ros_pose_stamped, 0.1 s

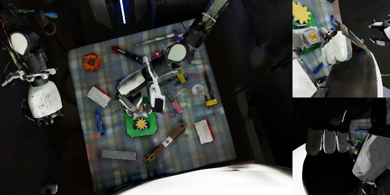R 424 -334 130, -9 -1 -100, -98 -16 9, 46, tips 38 111 73, 40 40 79, 22 77 8, 37 76 -6, 51 75 -20. L 501 -37 80, 28 -4 -96, -7 -100 2, 37, tips 45 -100 68, 42 -36 71, 27 -70 9, 41 -69 -5, 55 -66 -17. Camera 666 -52 1104, -19 5 -98, 23 97 0
right_pose: {position: {x: 0.4238, y: -0.3340, z: 0.1299}, orientation: {x: 0.761, y: -0.647, z: -0.031, w: 0.030}}
right_gripper: {position: 0.0465}
right_thumb: {thumb_x: 0.0382, thumb_y: 0.1114, thumb_z: 0.0729}
right_index: {index_x: 0.0402, index_y: 0.0403, index_z: 0.0794}
right_middle: {middle_x: 0.0218, middle_y: 0.0774, middle_z: 0.0075}
right_ring: {ring_x: 0.0374, ring_y: 0.0759, ring_z: -0.0055}
right_little: {little_x: 0.0511, little_y: 0.0750, little_z: -0.0196}
left_pose: {position: {x: 0.5011, y: -0.0368, z: 0.0796}, orientation: {x: 0.989, y: -0.034, z: 0.143, w: 0.014}}
left_gripper: {position: 0.0366}
left_thumb: {thumb_x: 0.0450, thumb_y: -0.0996, thumb_z: 0.0682}
left_index: {index_x: 0.0421, index_y: -0.0361, index_z: 0.0706}
left_middle: {middle_x: 0.0266, middle_y: -0.0701, middle_z: 0.0086}
left_ring: {ring_x: 0.0411, ring_y: -0.0686, ring_z: -0.0049}
left_little: {little_x: 0.0550, little_y: -0.0662, little_z: -0.0174}

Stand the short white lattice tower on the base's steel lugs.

right_pose: {position: {x: 0.4239, y: -0.3342, z: 0.1299}, orientation: {x: 0.760, y: -0.648, z: -0.031, w: 0.030}}
right_gripper: {position: 0.0524}
right_thumb: {thumb_x: 0.0383, thumb_y: 0.1110, thumb_z: 0.0728}
right_index: {index_x: 0.0402, index_y: 0.0411, index_z: 0.0793}
left_pose: {position: {x: 0.4980, y: -0.0380, z: 0.0787}, orientation: {x: 0.987, y: -0.067, z: 0.145, w: 0.018}}
left_gripper: {position: 0.0188}
left_thumb: {thumb_x: 0.0450, thumb_y: -0.0998, thumb_z: 0.0681}
left_index: {index_x: 0.0421, index_y: -0.0359, index_z: 0.0707}
